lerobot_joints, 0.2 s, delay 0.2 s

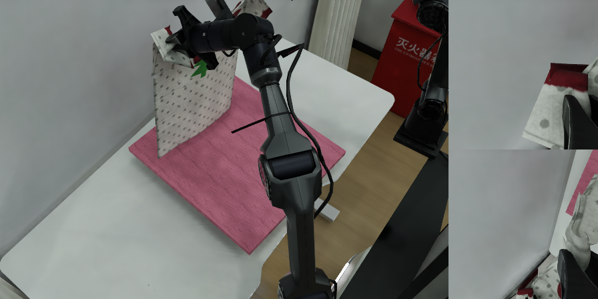R joints 13 100 -117 13 65 93, 450 -146 543, 65 36 -67, -71 -3 -70, 12. L joints -38 115 -131 43 66 43, 494 84 521, 85 8 -52, -52 -7 -85, 12. Camera -43 617 1222, 34 -44 -83, -80 -60 -1
{"right_j1.pos": 13.4, "right_j2.pos": 99.7, "right_j3.pos": -116.7, "right_j4.pos": 12.6, "right_j5.pos": 64.9, "right_j6.pos": 92.9, "right_grip.pos": 12, "left_j1.pos": -37.9, "left_j2.pos": 114.7, "left_j3.pos": -131.3, "left_j4.pos": 43.0, "left_j5.pos": 66.3, "left_j6.pos": 42.6, "left_grip.pos": 12}

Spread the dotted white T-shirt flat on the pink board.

{"right_j1.pos": 12.7, "right_j2.pos": 101.6, "right_j3.pos": -119.5, "right_j4.pos": 13.0, "right_j5.pos": 65.6, "right_j6.pos": 92.5, "right_grip.pos": 0, "left_j1.pos": -37.6, "left_j2.pos": 115.3, "left_j3.pos": -130.5, "left_j4.pos": 44.7, "left_j5.pos": 63.7, "left_j6.pos": 41.0, "left_grip.pos": 0}
